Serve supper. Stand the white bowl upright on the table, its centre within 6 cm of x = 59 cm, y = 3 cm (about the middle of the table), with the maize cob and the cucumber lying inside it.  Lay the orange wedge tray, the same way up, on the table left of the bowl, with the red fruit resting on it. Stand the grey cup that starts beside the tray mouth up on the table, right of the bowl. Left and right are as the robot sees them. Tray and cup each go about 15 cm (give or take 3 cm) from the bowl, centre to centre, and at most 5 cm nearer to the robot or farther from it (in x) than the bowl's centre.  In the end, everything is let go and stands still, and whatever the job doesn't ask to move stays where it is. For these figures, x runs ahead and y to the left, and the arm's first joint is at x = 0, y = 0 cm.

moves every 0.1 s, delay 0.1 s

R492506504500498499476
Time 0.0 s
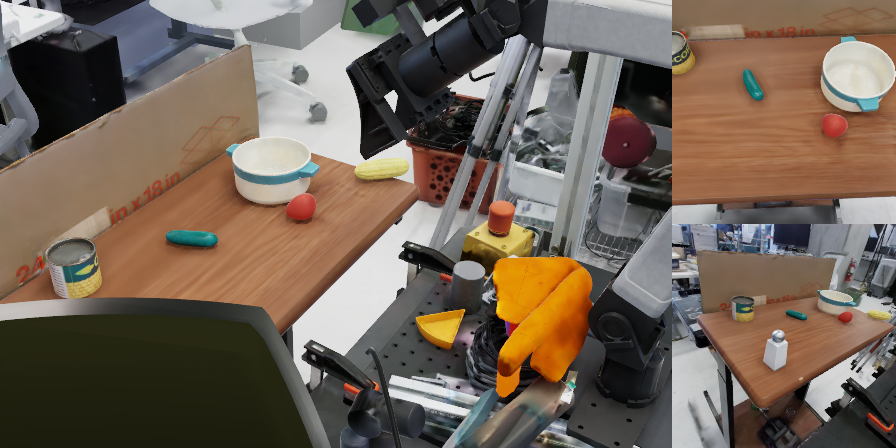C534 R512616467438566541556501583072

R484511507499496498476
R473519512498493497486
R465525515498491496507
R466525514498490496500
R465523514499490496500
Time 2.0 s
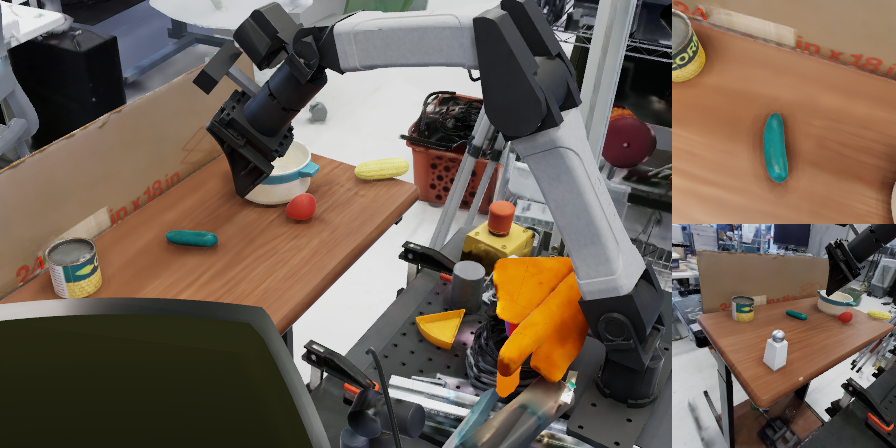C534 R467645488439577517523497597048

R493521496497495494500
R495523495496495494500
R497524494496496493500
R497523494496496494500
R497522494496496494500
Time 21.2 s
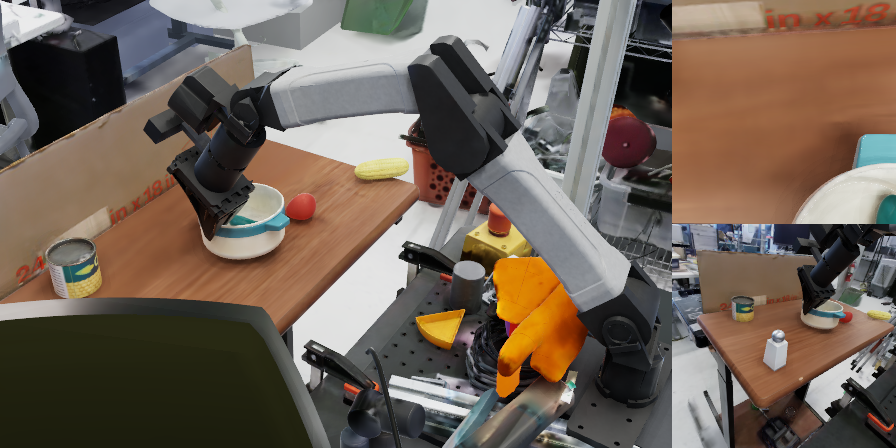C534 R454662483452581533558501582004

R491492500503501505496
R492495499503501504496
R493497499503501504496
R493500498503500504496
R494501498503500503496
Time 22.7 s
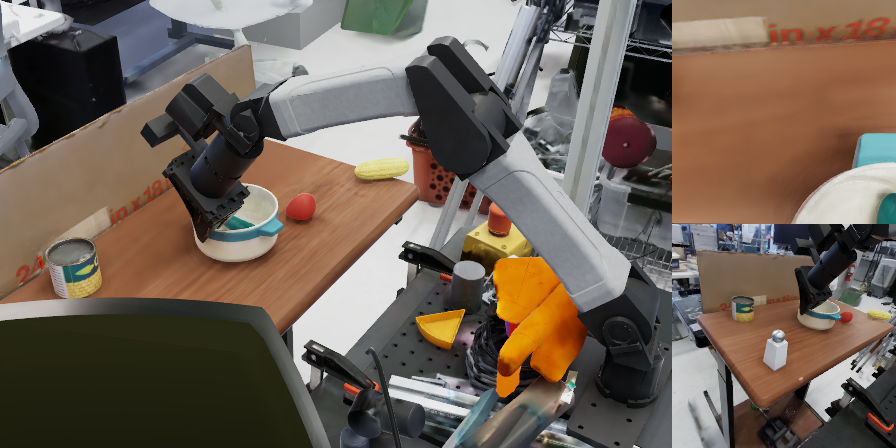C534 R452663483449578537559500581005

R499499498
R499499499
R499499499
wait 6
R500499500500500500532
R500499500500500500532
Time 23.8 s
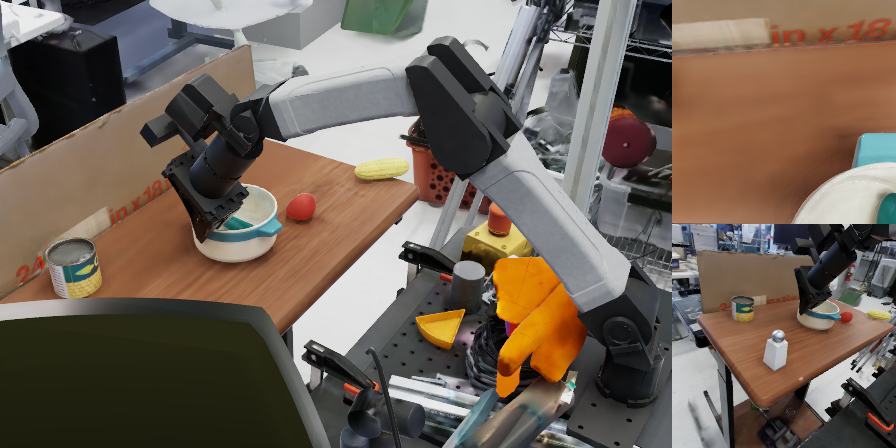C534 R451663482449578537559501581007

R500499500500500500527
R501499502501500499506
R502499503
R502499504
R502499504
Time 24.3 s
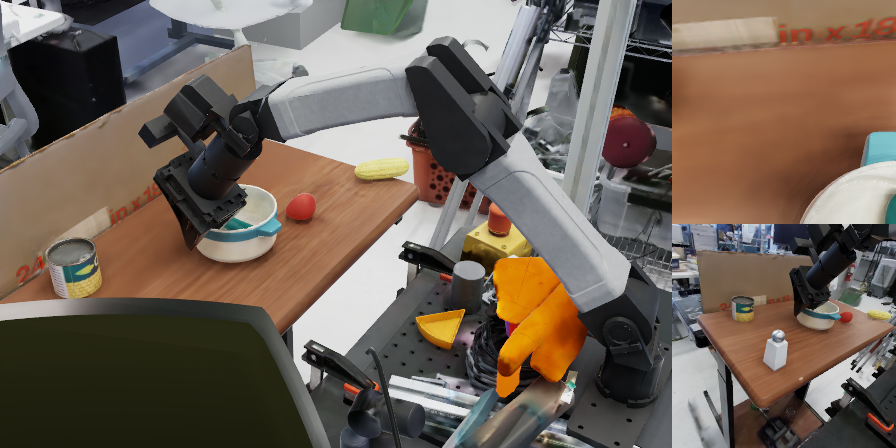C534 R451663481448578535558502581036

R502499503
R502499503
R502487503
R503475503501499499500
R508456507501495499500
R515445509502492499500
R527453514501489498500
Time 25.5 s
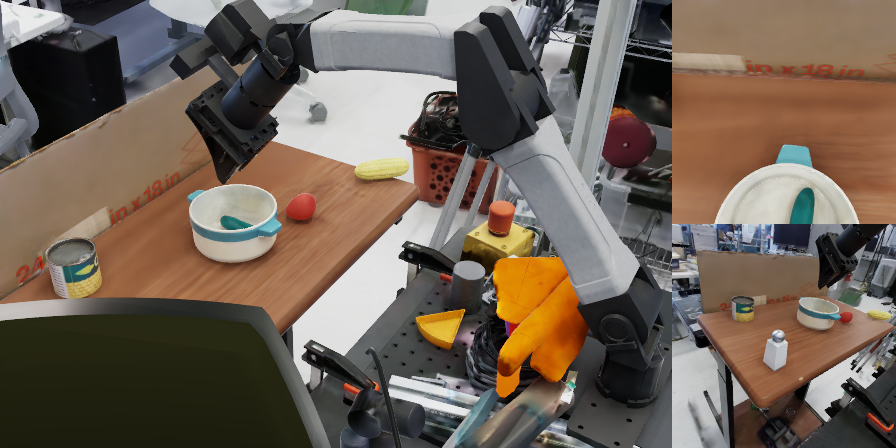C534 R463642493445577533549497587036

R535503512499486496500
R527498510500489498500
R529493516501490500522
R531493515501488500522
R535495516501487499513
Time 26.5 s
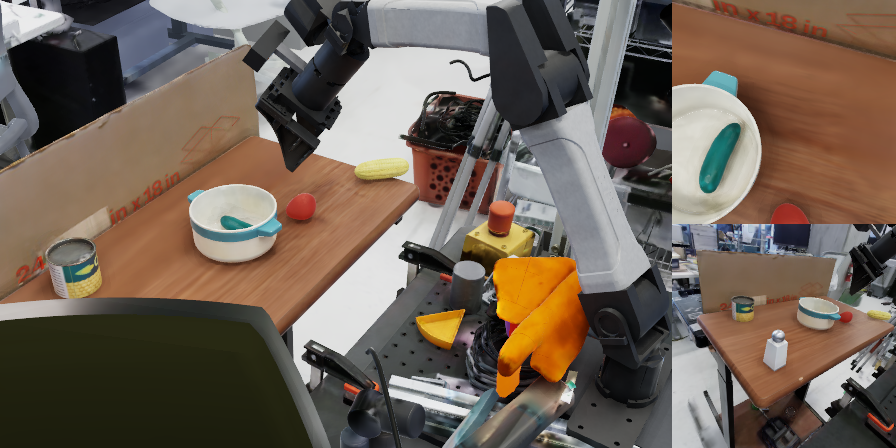C534 R486644508445580522528493596059

R530497511500489498500
R530496512500488498500
R533495515501487498500
R524494512501489500500
R527499515500489499500
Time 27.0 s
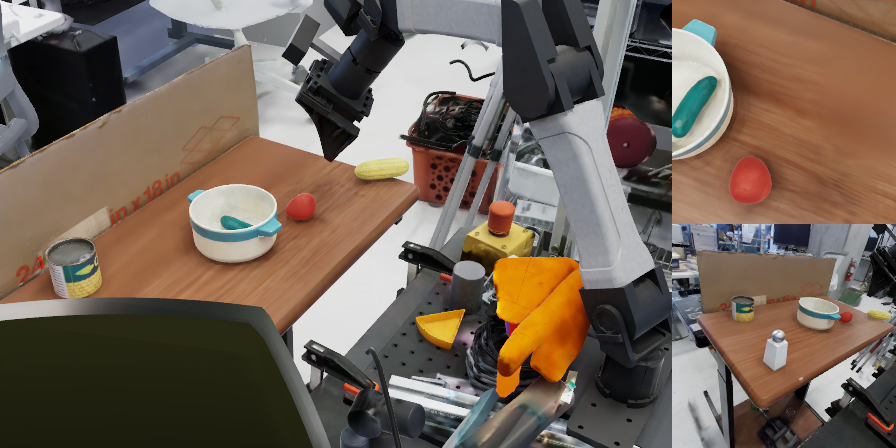C534 R498643515446582518518491598059

R529503514500488498500
R532505517500487497500
R524511512498490497500
R527517513497490496500
R528520513496488496500
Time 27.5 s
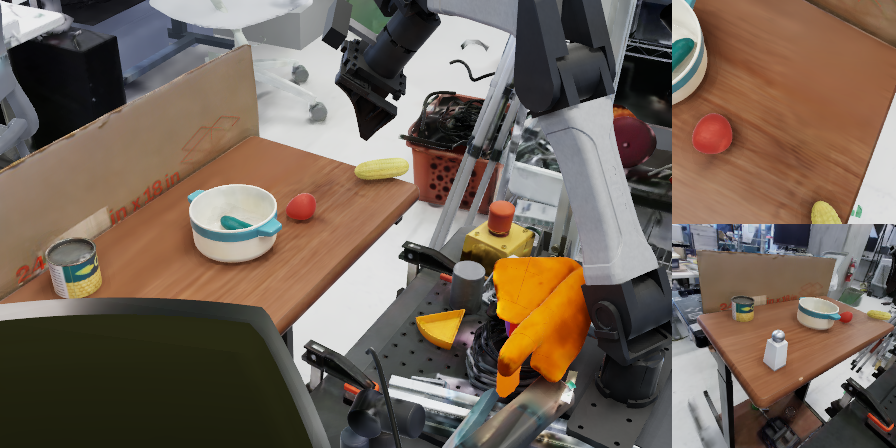C534 R511640524446582517509486599059

R532520516497487496500
R525517511497489498500
R527520511497490498500
R525521511497489498500
R524522513498488499500
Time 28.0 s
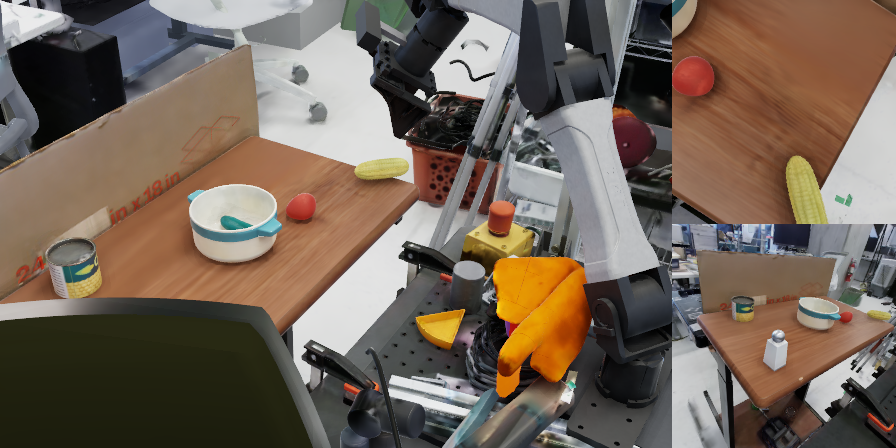C534 R522643532448584512498485599059

R521523511498489499500
R520522508497491499500
R515518506497492499500
R510516504498493500500
R508515502497494500500
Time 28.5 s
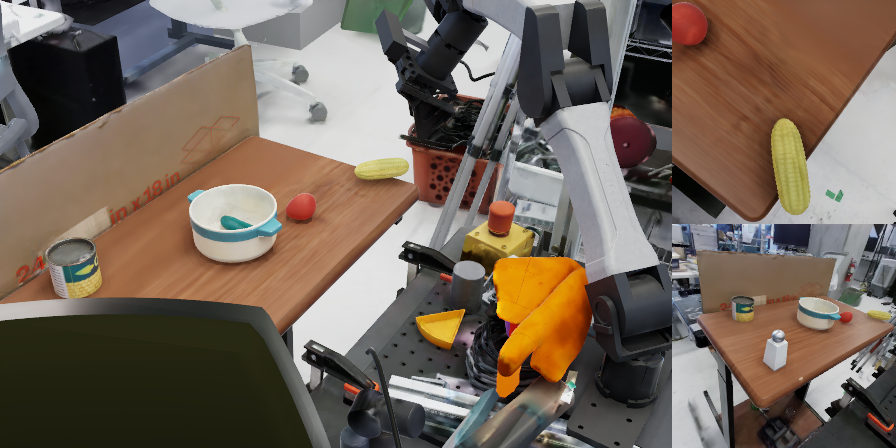C534 R531647537449586508488484598059

R507515501497495501500
R507515502497496501500
R507516502496496501500
R507516503496497500500
R505515502497497501500
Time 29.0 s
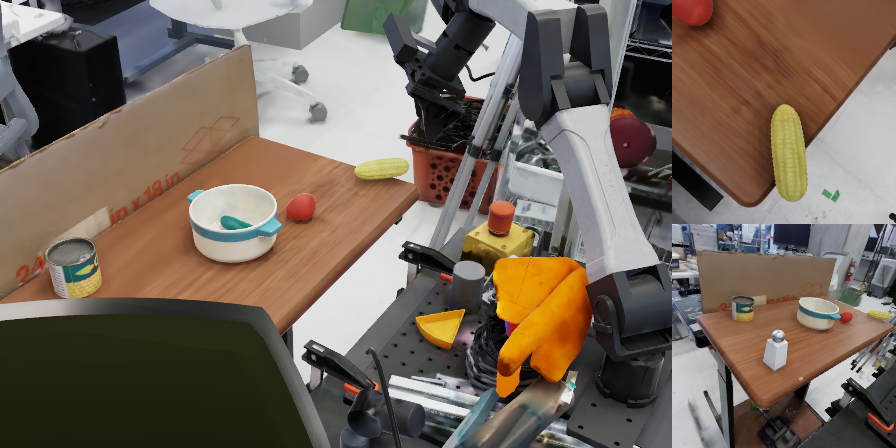C534 R534648539449586506483483597059

R504514498496498501500
R502513497496498501500
R501513496496499501500
R500513497496499501500
R500513497496499501500
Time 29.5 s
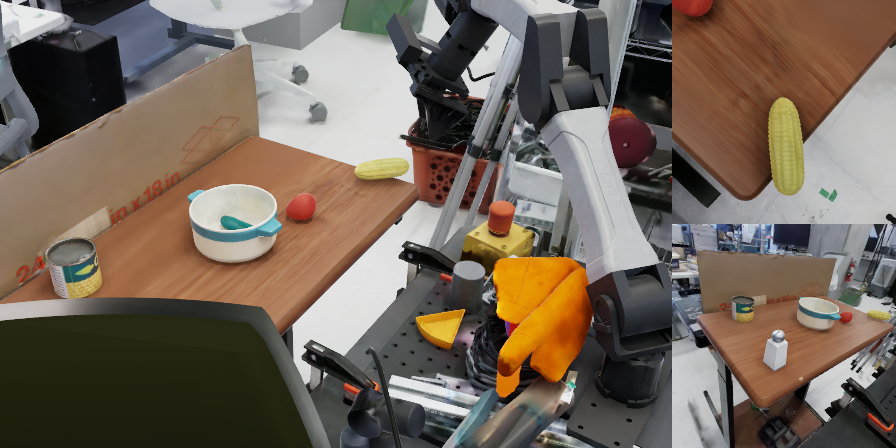C534 R535649540449586505482483597059

R500512498496500501500
R501511498497500500500
R501506499
hold
hold
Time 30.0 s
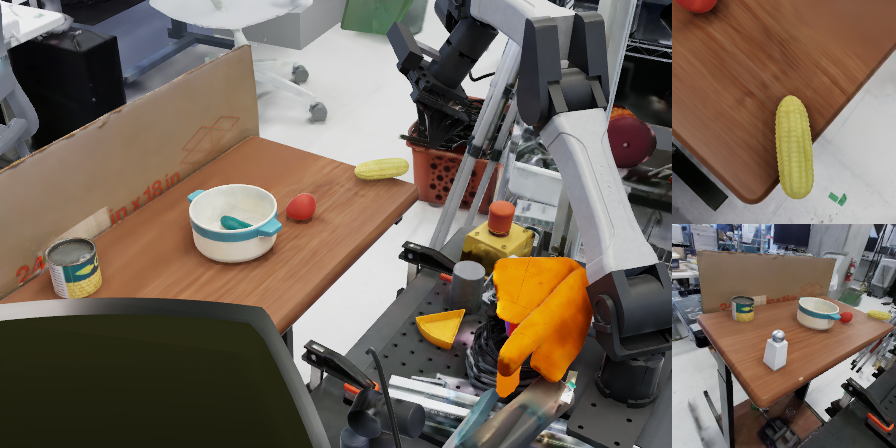C534 R535652539449586502481486597059

hold
R488505500500499501500
R477510500500498503500
R465516501499497504500
R455520501500496504500
R452519501500497504500
R461510502501498504500
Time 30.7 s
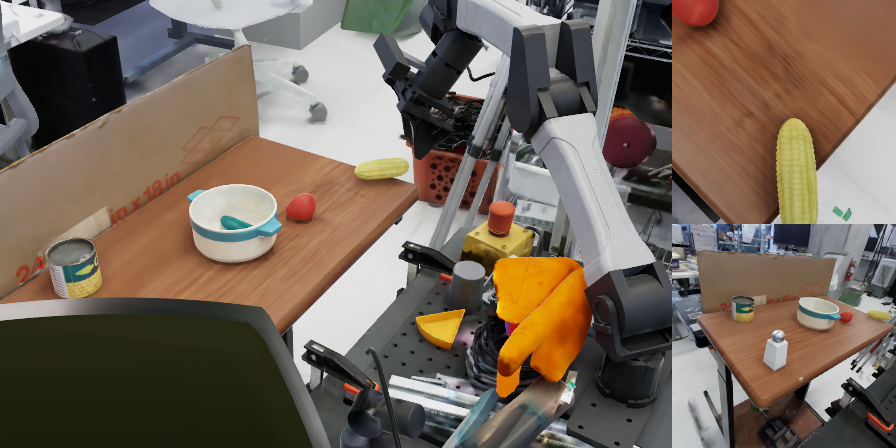C534 R527658538447585498478489597059

R471505506503499505500
R481504509504500505500
R486507509504500504500
R488511506502499503500
R488509505502499502500
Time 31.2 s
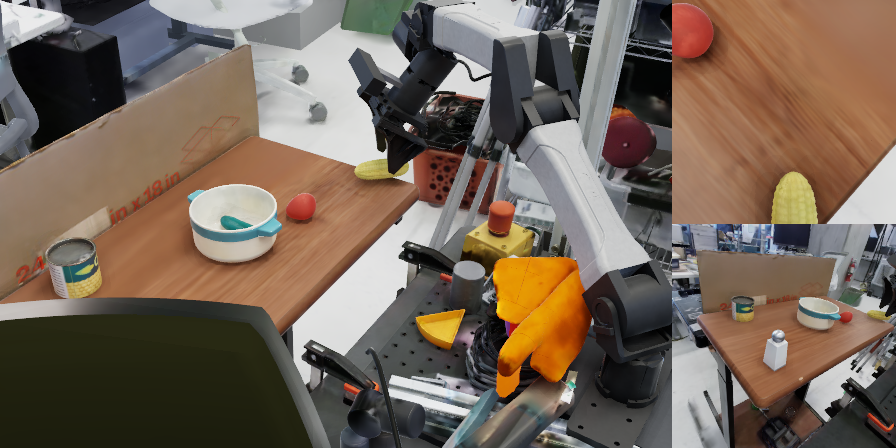C534 R518663538444583496475488596059

R490506505
R491506504
R491505504502500502500
R491507503
R491507502
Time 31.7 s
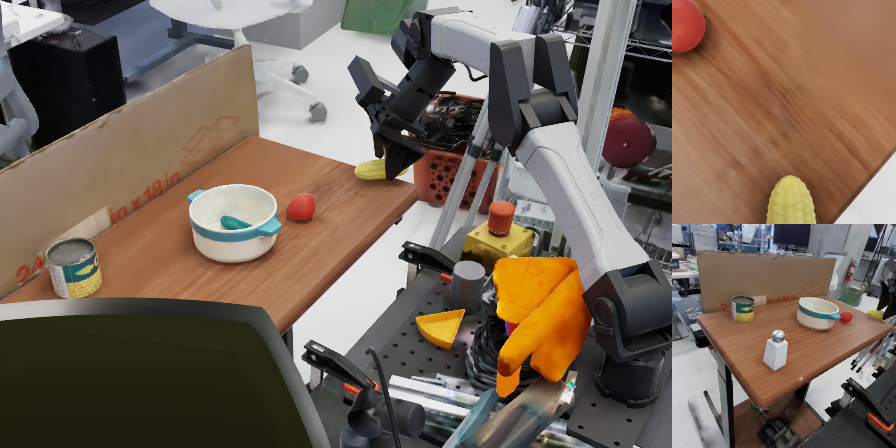C534 R518667539443582496475488596059

R492506502
R492502503
R492500503
R492499502
R492499501
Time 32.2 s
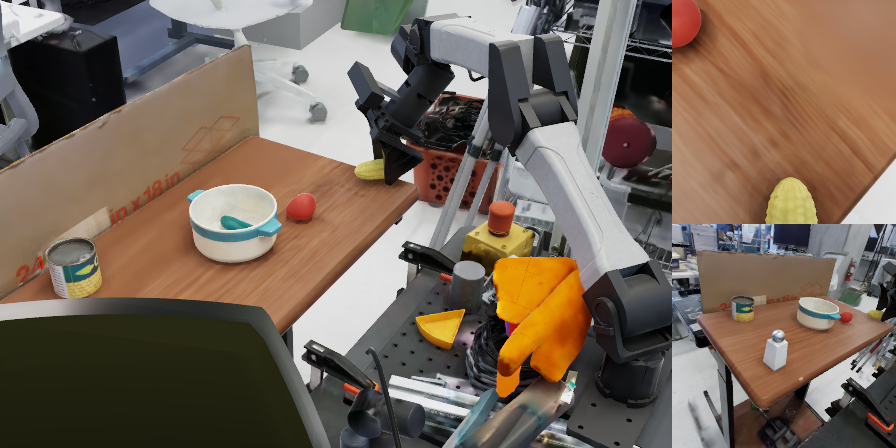C534 R517669539443582496475488596059

R492499501
R493499501
R494500500
R496500500
hold
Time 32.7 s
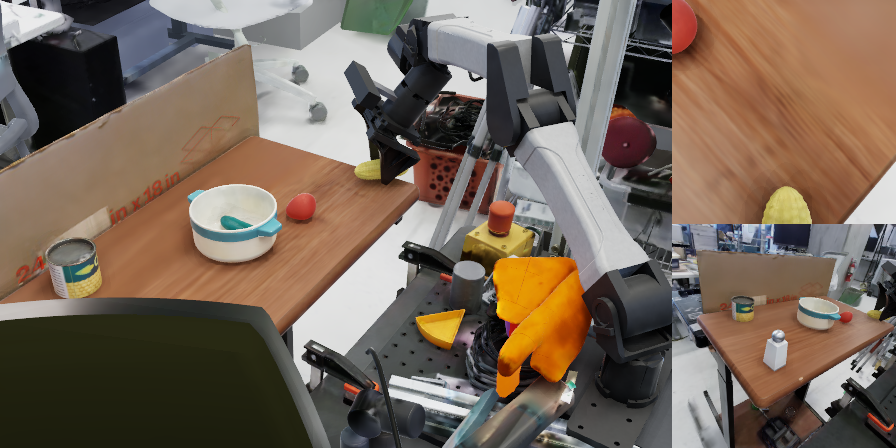C534 R516669539442581496475487596059

hold
hold
hold
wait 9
R500499500501499500460
R499499499501499500460
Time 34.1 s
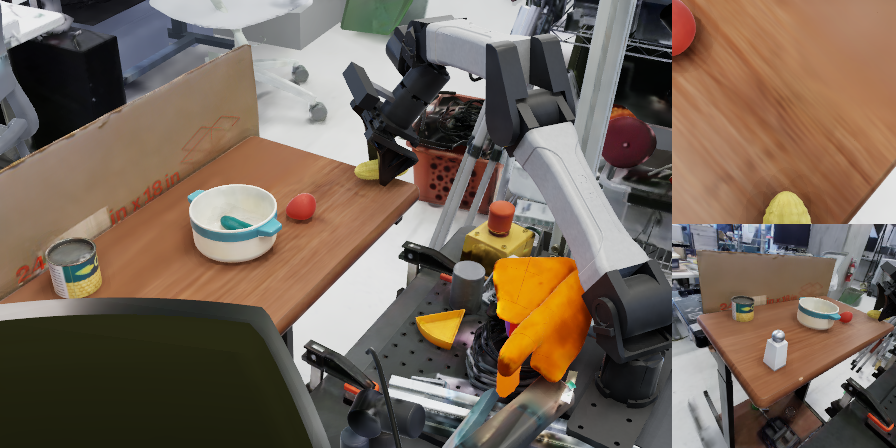C534 R515669539442581496475487596052

R499498500501499500471
R499496501501499500487
R499485499501500501487
R499474496500500502487
R491462483498503503490
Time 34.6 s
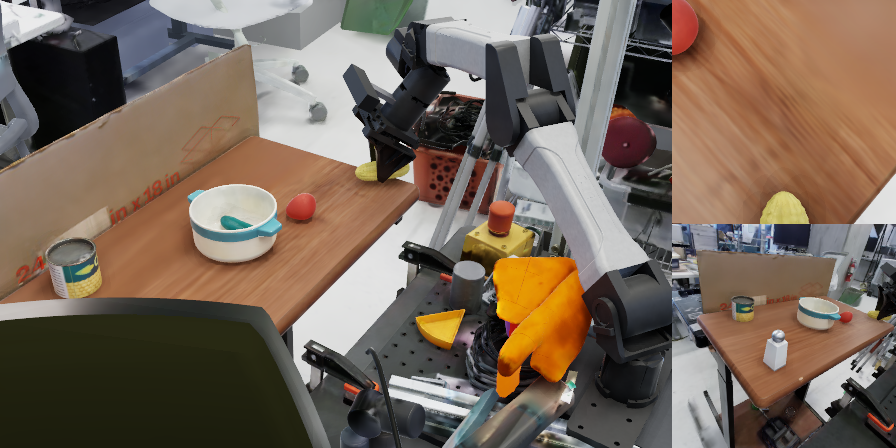C534 R516670539442582495475488596030

R481451471496506505490
R471450466496508505490
R460452469498508506490
R456461474499508505490
R459472476497509504490
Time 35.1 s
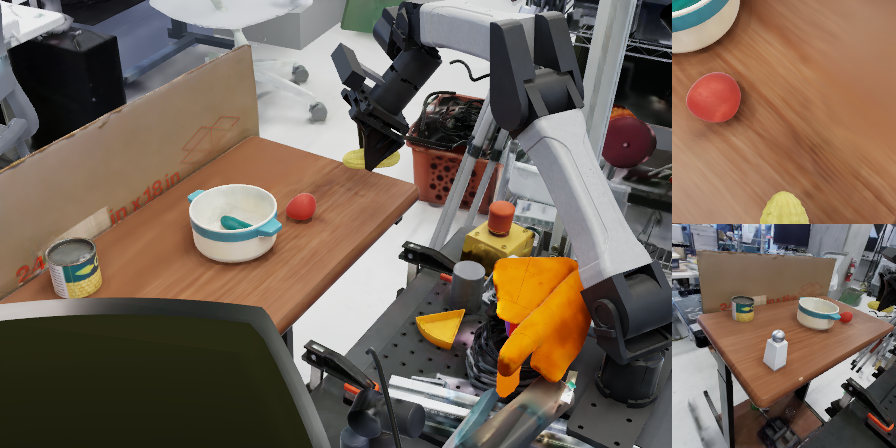C534 R508658528440580494481493598030

R463477477496510503490
R466477478496511502490
R466475478497511502490
R465473478498512502490
R464473478498512502490
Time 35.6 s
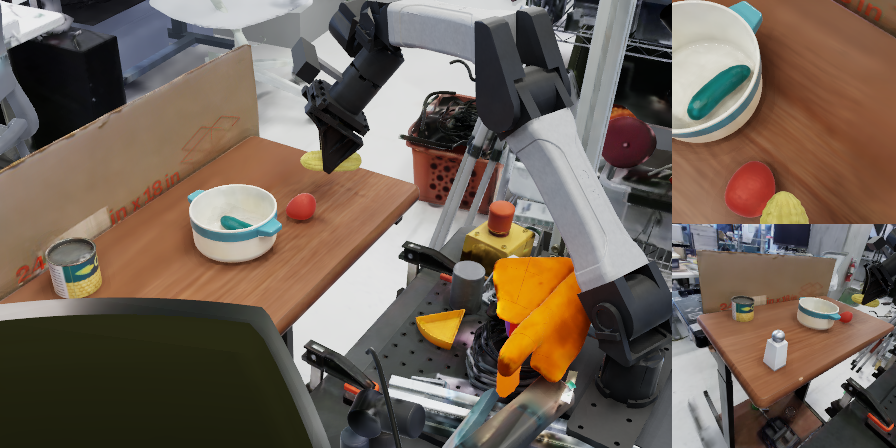C534 R493653517438578493489500599030

R464475478498512501490
R464478479498512501490
R463477480498512501490
R462478481499512502490
R461482481498513502490
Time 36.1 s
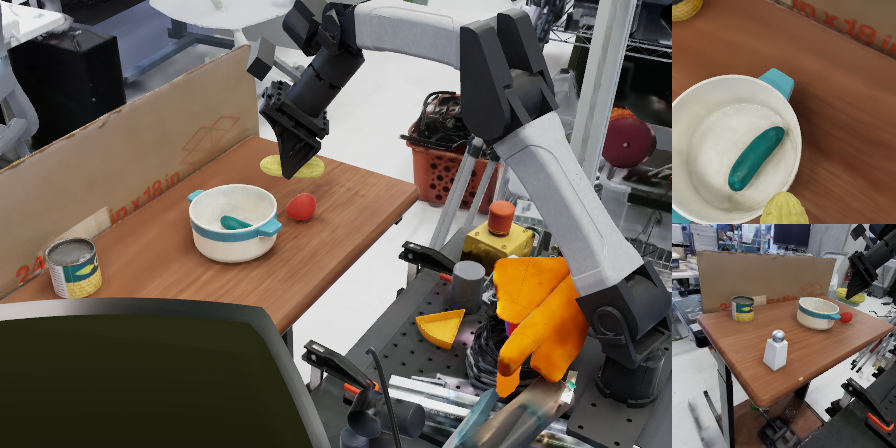C534 R479648505438578495499506600030

R462491480497513500490
R463498479495513499490
R463506479494513499490
R466515478493514497490
R476530484493514496490
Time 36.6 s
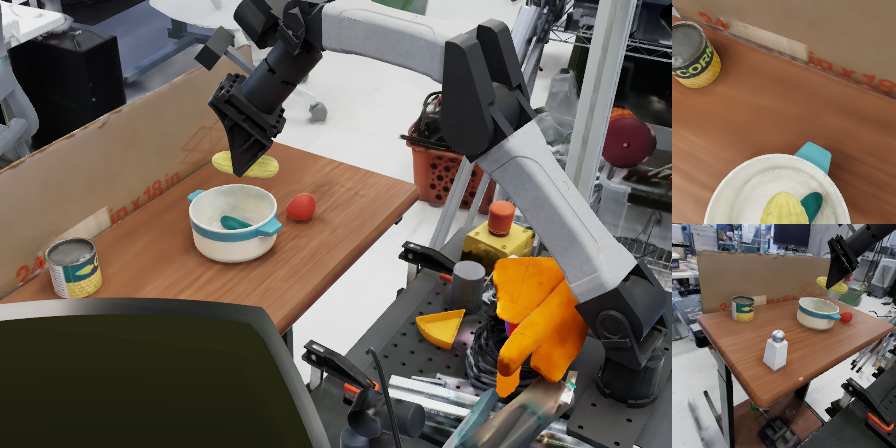C534 R463643495436577498510510599030

R484538491494513496490
R492541497495512497490
R495532502497509498490
R495524505499507500490
R493517508501505502490
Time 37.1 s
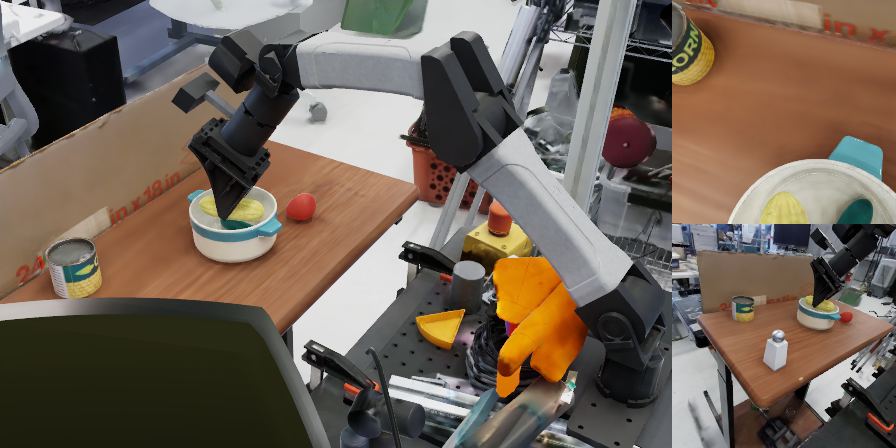C534 R459656488441581498521518596030

R494519507501504502490
R497517506501503501490
R496514506502503501490
R496508506502502501490
R496507505502502501490
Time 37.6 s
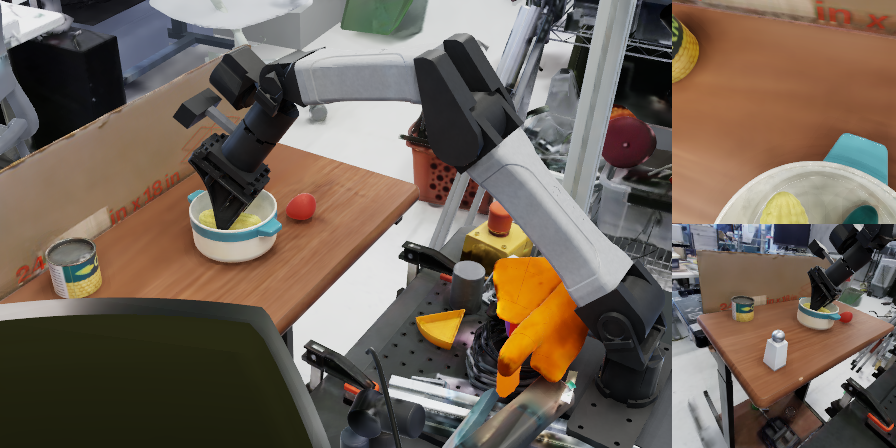C534 R459662489440580499523519595030

R497508505
R499512504
R499513504
R499509504
R498505505
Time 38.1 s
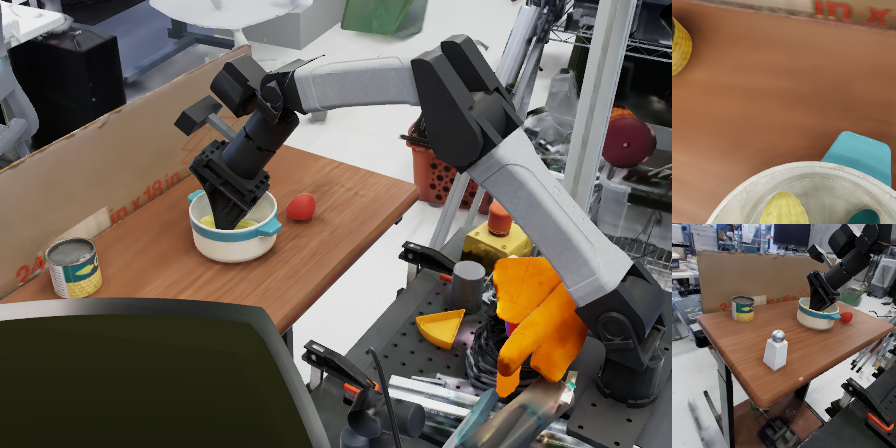C534 R459665489440580499523519595030

R498505505
R499505504
R500505504
R500505503
R501505502
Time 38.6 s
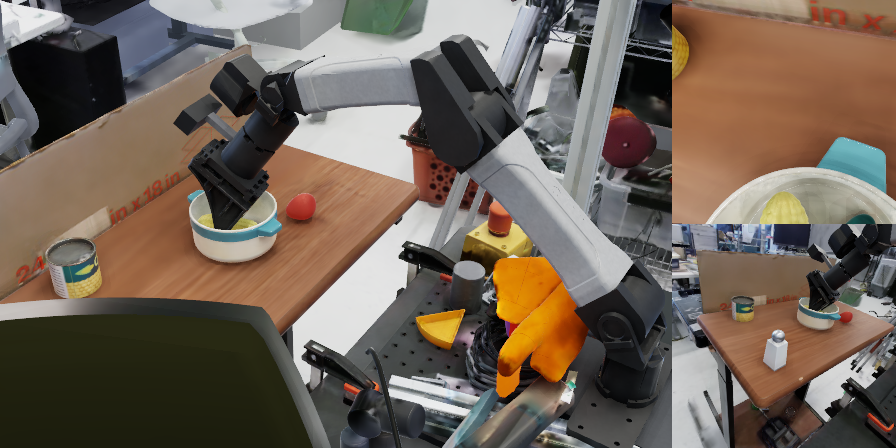C534 R458665490439579501524518595030

R501505500
R501505500
R501505499
R501503499
hold
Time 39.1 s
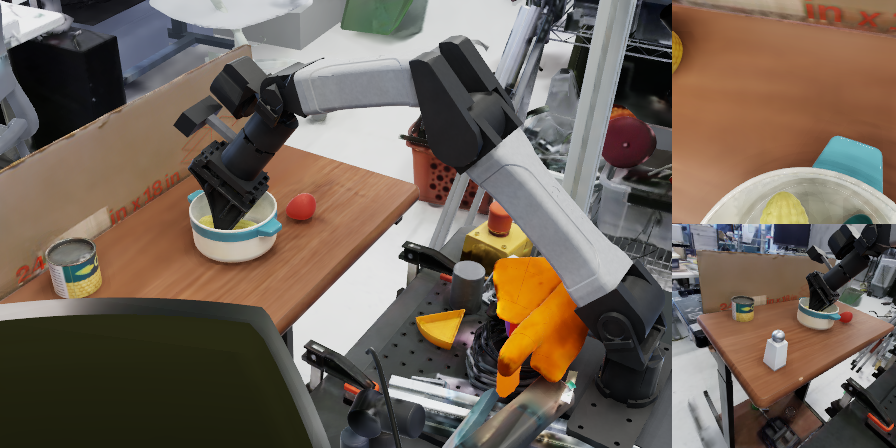C534 R458666490439579501525518595030

hold
hold
hold
R499499500500500500514
R500500500500500500513
R500499500500500500512
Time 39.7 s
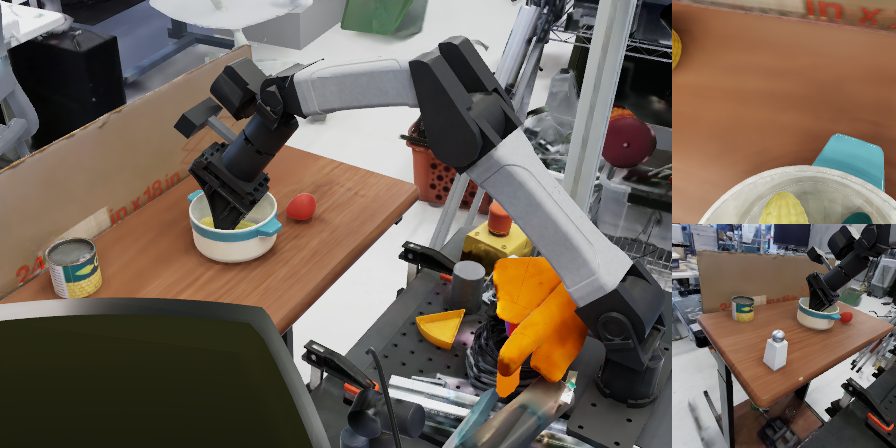C534 R458666490439580501525518595037

hold
hold
hold
hold
hold
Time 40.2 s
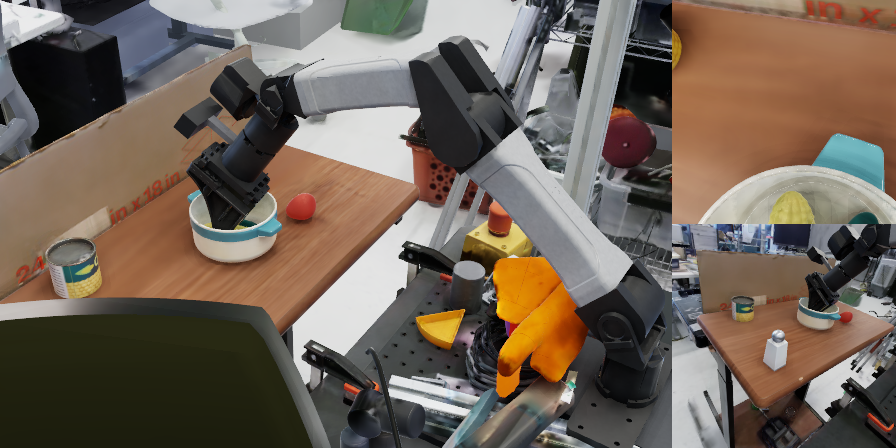C534 R458666490440580501525518595043

R500487500500502500500
R501475500500503499500
R503457498501510499500
R504443497502516500500
R511447491501522499500
R515445486502525499500
R522451481503527500500
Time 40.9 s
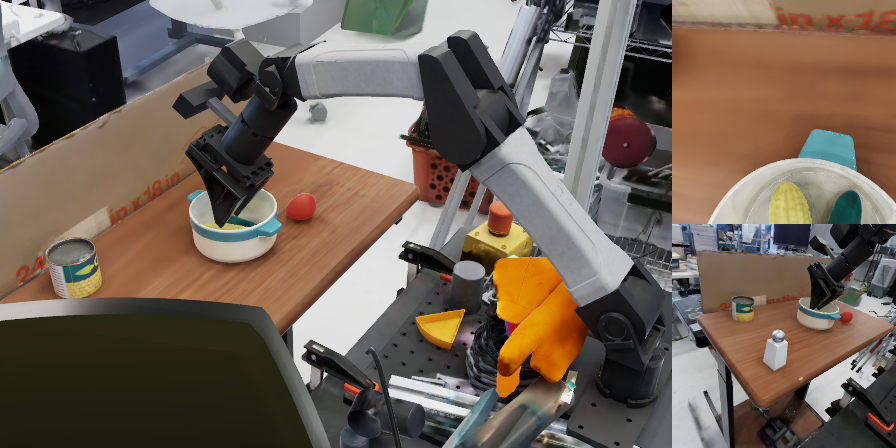C534 R460658490443582510540516590043

R528462478503528500500
R534475476503528500500
R533481479504529501500
R521482488504522503500
R519481489505522504532
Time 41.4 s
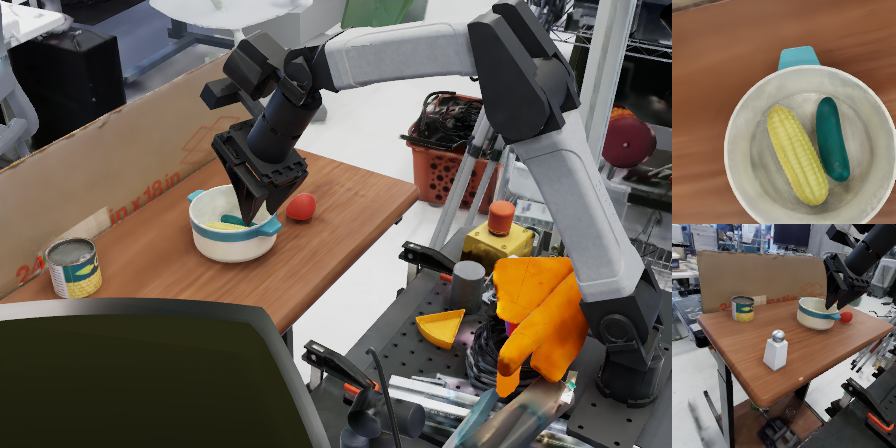C534 R475652478457586528569511571043

R521481487505522504532
R521482486504519503520
R523482482504520503500
R526483481503522503500
R526487483502519502500
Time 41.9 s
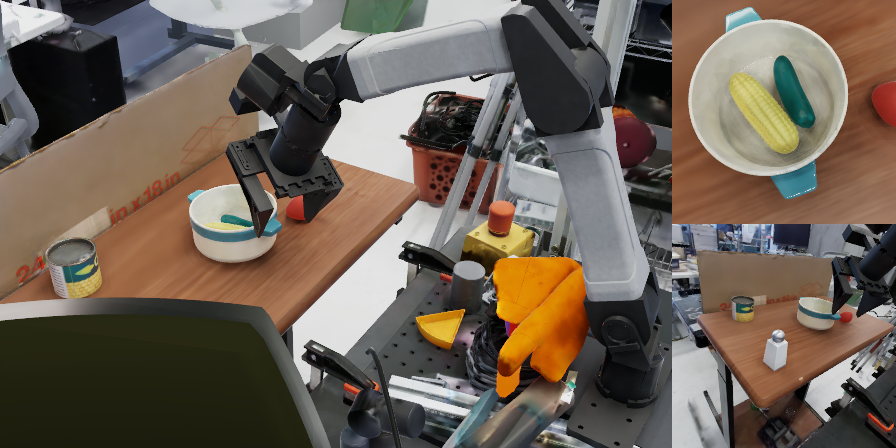C534 R484652472466585540584508553075

R528487482501520501500
R532489479501522500500
R530491481500518500500
R534492477499520499500
R535492477499522499500
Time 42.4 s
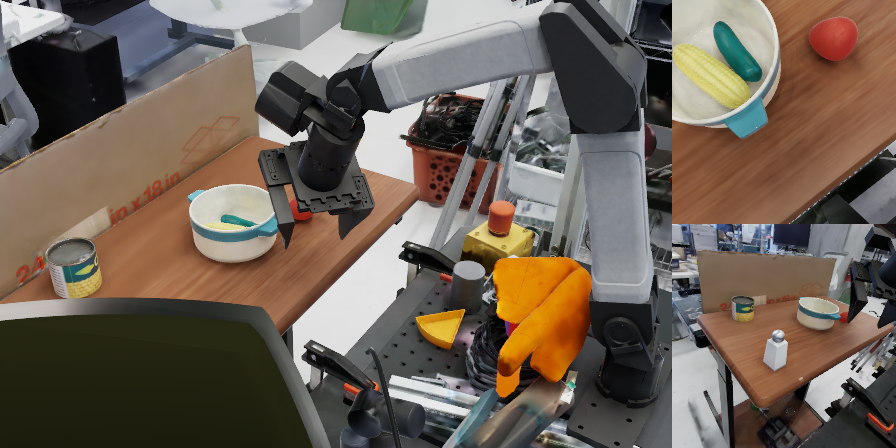C534 R493652465477586545594507535075

R531492480500519499500
R534495478499520499500
R536497477499522499500
R532497481499518499500
R533500479499520499500
